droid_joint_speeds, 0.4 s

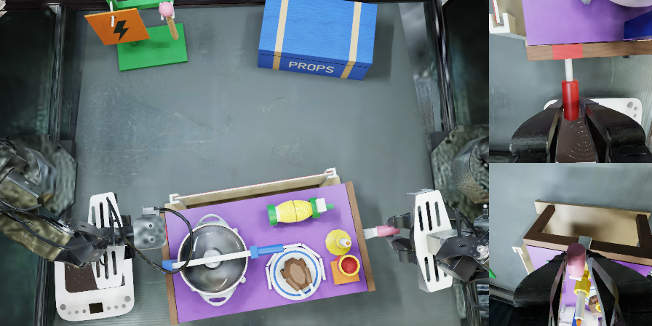R joints 43 -19 36 -21 73 -139, -120 -231 172, 24 24 -94, -95 -13 -28, 19. L joints -35 -17 43 13 53 -49, -122 225 118, 4 -25 -97, -99 -13 -1, 16. Camera -163 12 949, 21 1 -98, -2 -100 -1

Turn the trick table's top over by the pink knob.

[0.00, 0.01, -0.01, 0.00, 0.00, 0.00, 0.88, 0.06, 0.05, -0.04, -0.01, -0.02, 0.07, 0.90]
